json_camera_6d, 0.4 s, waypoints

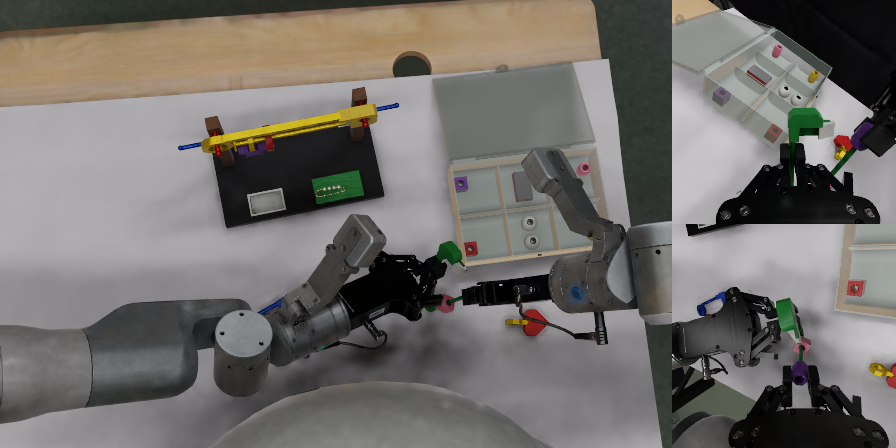R 159 79 1057, -53 14 84, 85 -1 53, 14. L 114 51 1108, 83 -34 44, 54 67 -51, 5. Camera 1190, 0 -19 -98
{"right": {"position": [0.159, 0.079, 1.057], "rotation": [-0.087, -0.990, 0.113, 0.846, -0.014, 0.533], "gripper": 0.014}, "left": {"position": [0.114, 0.051, 1.108], "rotation": [0.124, -0.664, -0.738, 0.542, 0.668, -0.510], "gripper": 0.005}}

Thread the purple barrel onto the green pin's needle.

{"right": {"position": [0.152, 0.083, 1.069], "rotation": [-0.088, -0.989, 0.121, 0.851, -0.011, 0.526], "gripper": 0.000}, "left": {"position": [0.114, 0.051, 1.108], "rotation": [0.124, -0.663, -0.738, 0.542, 0.669, -0.510], "gripper": 0.000}}
